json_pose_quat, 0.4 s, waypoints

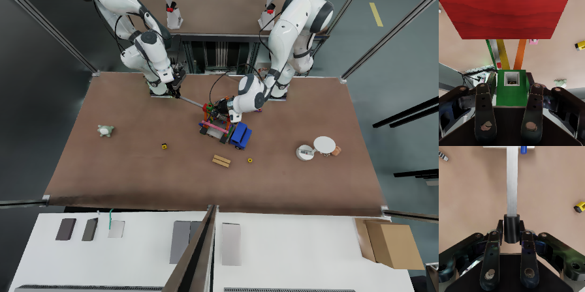R 274 -266 286, 7 7 -99, 91 -41 4, 24. L 384 -24 282, -29 -63 -72, 91 -42 0, 40. Camera 877 25 1053, -31 0 -95, -2 100 0
{"right": {"position": [0.274, -0.266, 0.286], "rotation": [0.010, -0.837, -0.545, -0.050], "gripper": 0.024}, "left": {"position": [0.384, -0.024, 0.282], "rotation": [0.202, 0.782, 0.500, -0.313], "gripper": 0.040}}

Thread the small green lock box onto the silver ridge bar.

{"right": {"position": [0.280, -0.250, 0.283], "rotation": [0.014, -0.838, -0.543, -0.056], "gripper": 0.000}, "left": {"position": [0.382, -0.024, 0.280], "rotation": [0.204, 0.779, 0.502, -0.315], "gripper": 0.000}}
